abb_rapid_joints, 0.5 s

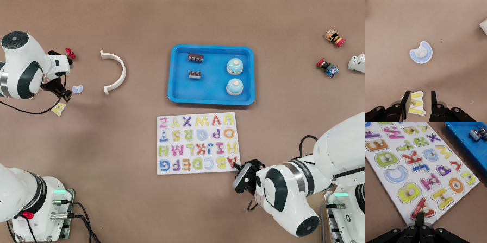R joints 74 14 12 -156 -113 139 133, 107 -140 22, 59 35 -73, 77 -53 37, 0. L joints -35 1 32 -162 7 164 18, 364 512 56, -1 4 -100, -46 -89 -3, 34. Camera -110 23 1043, 35 3 -93, 1 -100 -3
T_ROB_R: MoveAbsJ [74.2,14.4,12.3,-156.3,-113.2,138.6,132.7], vmax, fine, tool0;
T_ROB_R: g_MoveTo 0.3;
T_ROB_L: MoveAbsJ [-35.4,1.0,31.6,-161.9,6.6,163.6,17.8], vmax, fine, tool0;
T_ROB_L: g_MoveTo 33.7;

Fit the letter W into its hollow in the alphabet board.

T_ROB_R: MoveAbsJ [74.5,16.6,12.5,-155.9,-114.5,138.0,134.9], vmax, fine, tool0;
T_ROB_R: g_MoveTo 0.1;
T_ROB_L: MoveAbsJ [-32.3,-1.5,34.8,-166.3,6.7,166.5,25.9], vmax, fine, tool0;
T_ROB_L: g_MoveTo 33.3;
